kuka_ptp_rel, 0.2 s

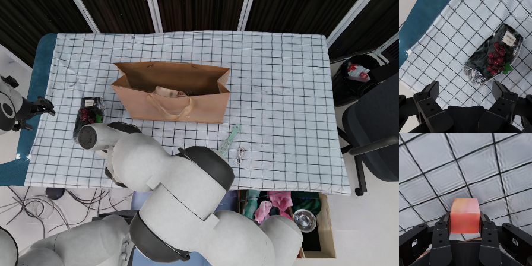R joints 54 34 -2 -115 -33 150 -121, 399 214 31, 28 -12 -95, 39 92 0, 36. L joints 23 -10 8 -143 2 133 -55, 389 482 220, 0 0 -100, 64 -77 0, 78. Camera 153 -82 1026, 26 1 -97, 4 -100 0

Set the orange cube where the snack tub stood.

R: PTP_REL {A1 -0.04, A2 -0.09, A3 0.08, A4 -0.02, A5 0.08, A6 -0.01, A7 -0.09}
R: GRIP(63.6)
L: GRIP(78.1)
